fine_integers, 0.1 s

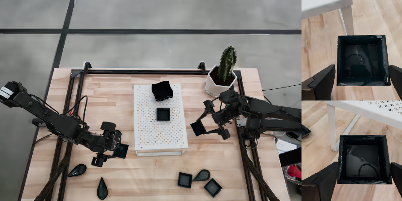R -3 -209 131, -28 78 -57, 90 42 13, 60. L -110 179 129, -9 -60 -80, -97 23 -7, 60. Camera -305 24 1040, 43 0 -90, 1 -100 0
-253,-20912,13128,-11641,-19662,-7692,6019,-10952,17854,12892,15952,-20616,6106,5993

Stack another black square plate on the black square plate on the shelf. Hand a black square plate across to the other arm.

113,-20772,14461,-11841,-19511,-7890,4988,-10203,17747,14007,16020,-20493,6232,4892
